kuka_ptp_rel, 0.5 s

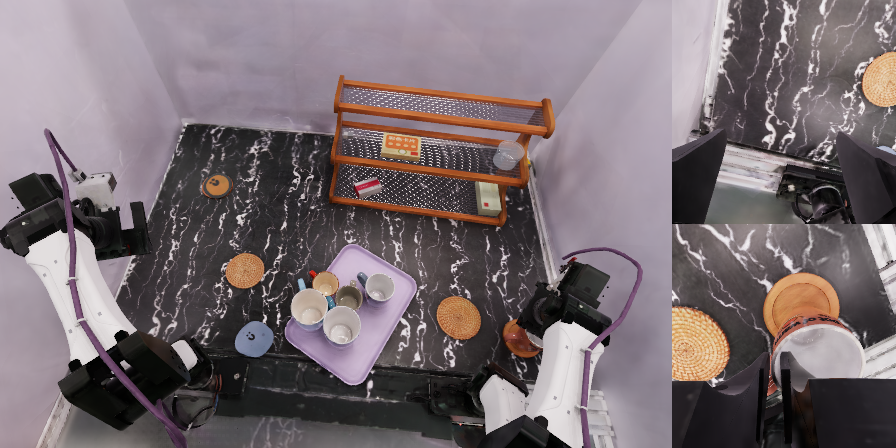R joints -31 52 37 -49 1 1, 158 -406 101, 37 -26 -89, -54 -84 2, 6. L joints 43 69 73 -66 14 24, 199 454 222, 49 13 -86, 27 -96 1, 89. Camera -93 7 893, 50 3 -86, 9 -100 1

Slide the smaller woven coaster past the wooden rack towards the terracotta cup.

R: PTP_REL {A1 0.21, A2 -0.07, A3 0.25, A4 -0.28, A5 0.39, A6 0.47}
R: GRIP(25.7)
L: GRIP(89.8)
